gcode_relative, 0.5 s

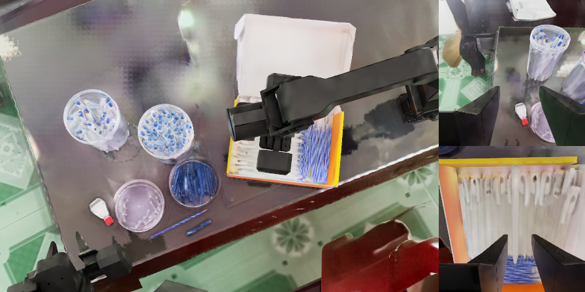R 169 -93 104, 5 4 -100, 64 -77 0, 23. L 257 320 248, 77 -30 -56, -36 -93 1, 39. Camera 106 112 1130, 11 -10 -99, -68 -73 0

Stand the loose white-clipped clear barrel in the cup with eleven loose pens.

T1 G91 G1 X-9.4 Y-7.4 Z-46.0 A-1.9 B2.3 C0.0 S24.9
T2 G91 G1 X0.0 Y0.0 Z0.0 A0.0 B0.0 C0.0 S38.5
